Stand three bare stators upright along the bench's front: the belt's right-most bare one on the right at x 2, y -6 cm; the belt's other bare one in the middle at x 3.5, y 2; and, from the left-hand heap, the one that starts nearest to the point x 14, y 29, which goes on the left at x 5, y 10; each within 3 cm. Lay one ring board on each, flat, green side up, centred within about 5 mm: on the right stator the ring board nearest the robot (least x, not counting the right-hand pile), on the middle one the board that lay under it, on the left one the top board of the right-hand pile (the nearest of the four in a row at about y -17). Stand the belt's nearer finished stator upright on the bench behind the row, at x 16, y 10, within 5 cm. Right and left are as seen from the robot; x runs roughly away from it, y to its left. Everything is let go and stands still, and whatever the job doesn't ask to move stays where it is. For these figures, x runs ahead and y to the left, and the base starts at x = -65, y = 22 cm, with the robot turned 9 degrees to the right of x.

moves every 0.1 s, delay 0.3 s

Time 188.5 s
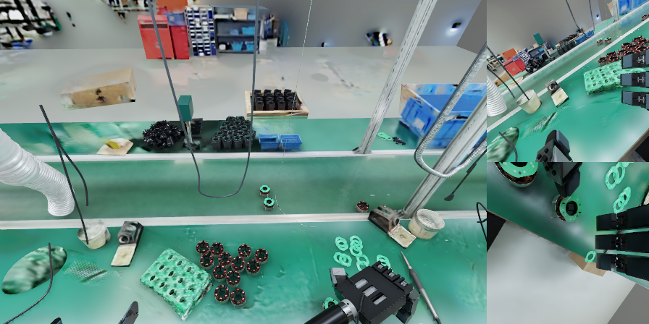C541 R589685309517597480404521518059e585643243 L398668293471535589595503530114e349607200 E500541

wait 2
R500494500500500500514
R500488500500500500514
R500485500
R500485500
R500486500
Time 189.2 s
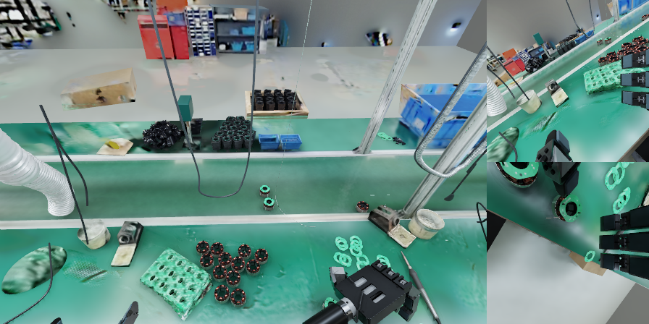C541 R588683309517596479404521517072e585643244 L398668293471535589595503530114e349607200 E500541

R500487500
R500493500
R500498501
hold
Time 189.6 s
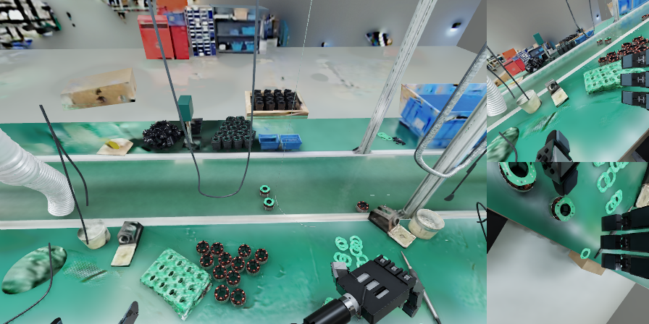C541 R588677309517596480404521517072e585643244 L398668293471535589595503530114e349607200 E500541

hold
R502501505e502501502
R508506520498496501500e510503508
R515510538496492503500e521506513
R520509553496488505500e529507519
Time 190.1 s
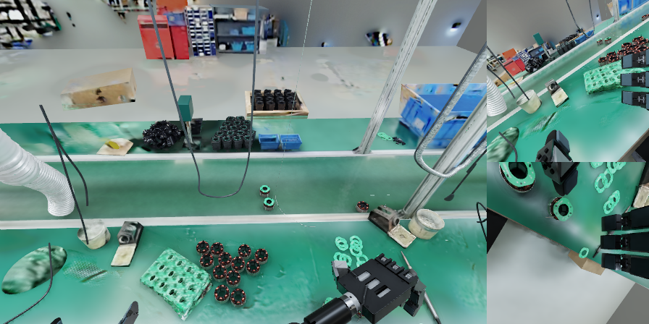C541 R588676309517596480404521517073e586643244 L398668293471535589595503530114e349607200 E500541

R522506563497485505500e536507522
R521500566498484504500e538505524
R517493562500483503500e536502522
R513487556501484503500e534500519
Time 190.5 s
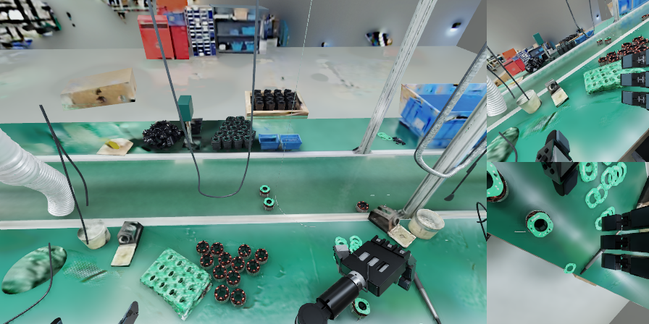C541 R594680327515596477401516503073e595645250 L398668293471535589595503530114e349607200 E500541

R510487542501487502500e527499515
R506490526501492501500e517499509
R502496510501497500500e506499503
R500499502
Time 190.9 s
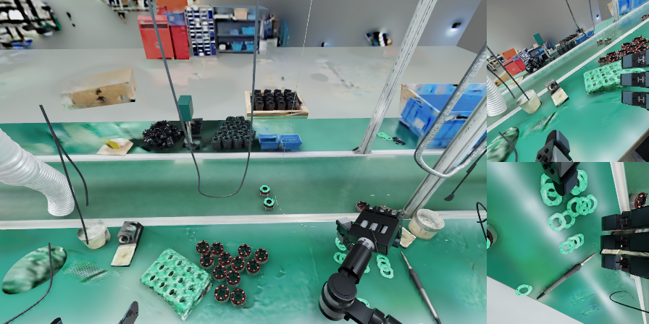C541 R601677351516597480403511479073e608646258 L398668293471535589595503530114e349607200 E500541

hold
hold
hold
R500501504499499500500e501500502
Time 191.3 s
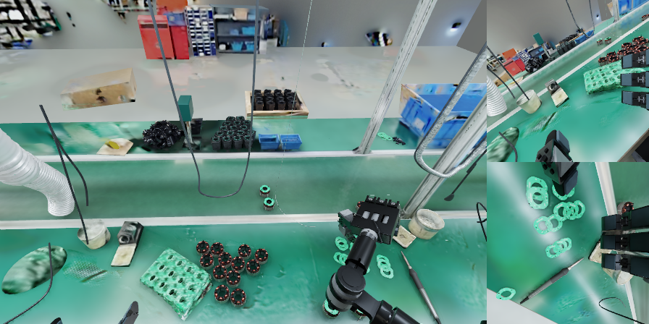C541 R602675356516597482404511475072e613646261 L398668293471535589595503530114e349607200 E500541

R502504515499496500500e505499507
R503507529499492499500e511498513
R506509540498489499500e515497518
R508511548498488500500e518495522
R512511551497487501500e521493525
R514509552497487502500e523491525
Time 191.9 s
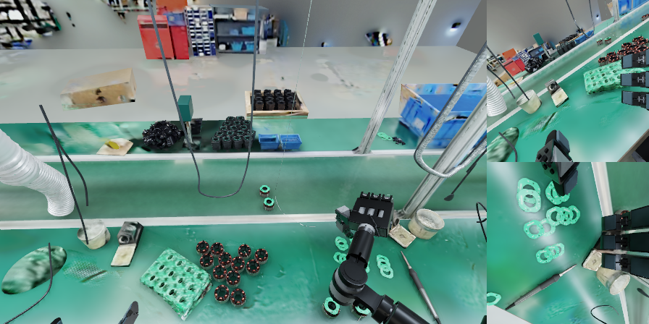C541 R602678365518597482407511466073e615645264 L398668293471535589595503530114e349607200 E500541

R516506548498488504500e523490524
R518503545499489504500e523489522
R518499538499491504500e520489519
R517496531499492504500e517490515
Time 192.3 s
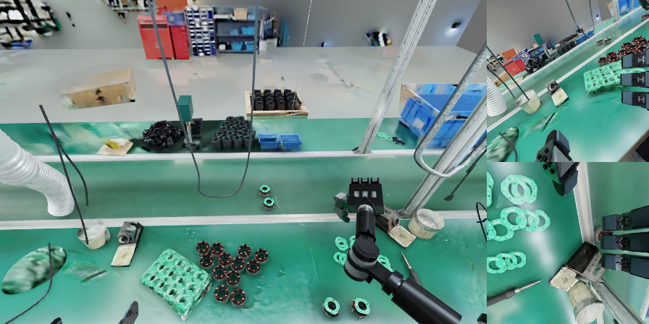C541 R606682386519596481415507448073e624642274 L398668293471535589595503530114e349607200 E500541

R512496522500494504500e513492510
R508497513500497503500e508495507
R504498505e503498503
hold
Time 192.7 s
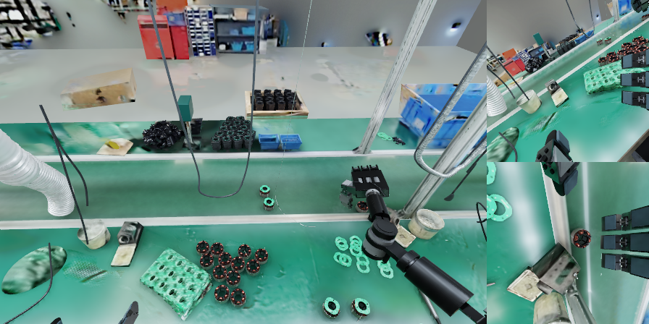C541 R613682401516597482422501437073e631638281 L398668293471535589595503530114e349607200 E500541

hold
hold
hold
R505502501
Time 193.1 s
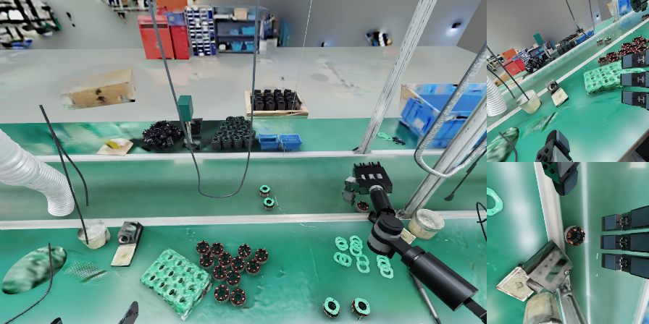C541 R615681403514597483423500436073e633637282 L398668293471535589595503530114e349607200 E500541

R510505502
R513505502
R514505502
R509503501
R508503501
R509504502
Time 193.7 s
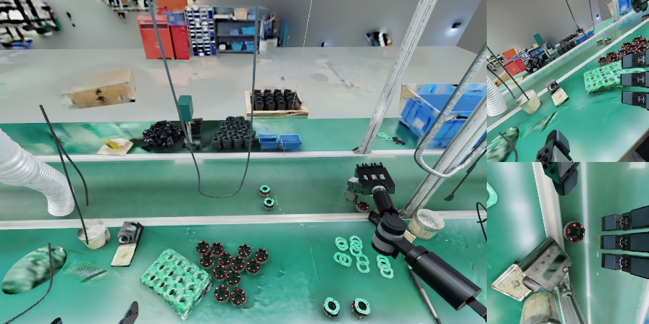C541 R619683404514598483423500436073e635637282 L398668293471535589595503530114e349607200 E500541

R510504501
R510504501
R509503501
R508503501
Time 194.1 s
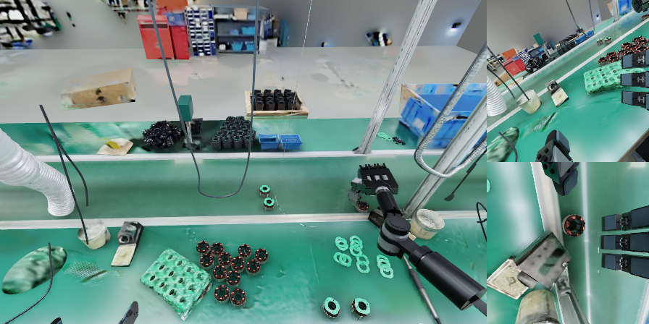C541 R623685405514598483423500436073e637636282 L398668293471535589595503530114e349607200 E500541

R504502501
R503502501
R503503501
R504504501
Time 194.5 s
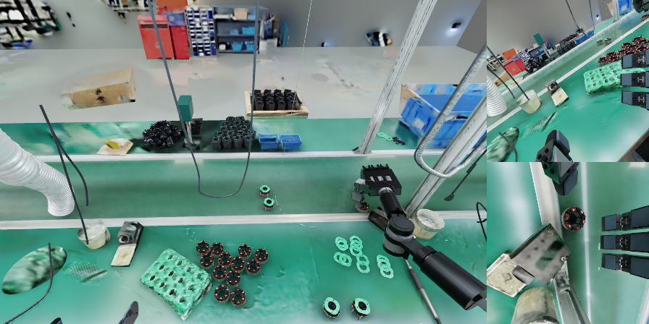C541 R626686405514598483423500436073e638635282 L398668293471535589595503530114e349607200 E500541

R504504500
R503503500
R503503501
R503503501
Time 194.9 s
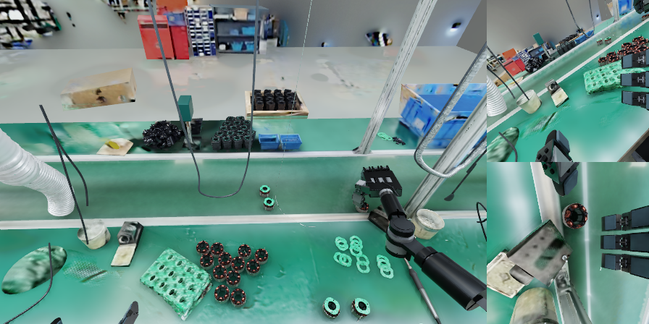C541 R627688405514598483423500436073e639635283 L398668293471535589595503530114e349607200 E500541

R503502500
R502502500
R502502500
R501502500
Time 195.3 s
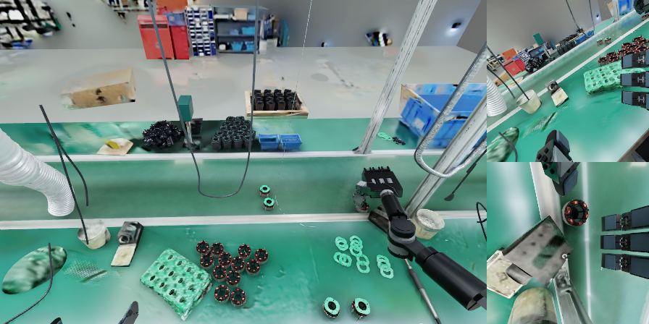C541 R628689405514598483423500436073e639635283 L398668293471535589595503530114e349607200 E500541

R501502501
R502502501
R502502500
R502502500
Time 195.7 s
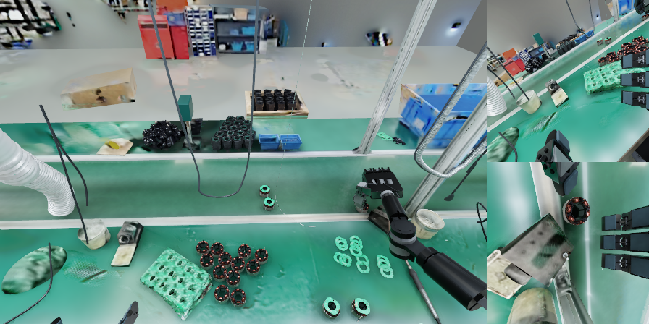C541 R629690405514597483423500436073e639635283 L398668293471535589595503530114e349607200 E500541

R502501501
R501501501
R501502500
R502502500
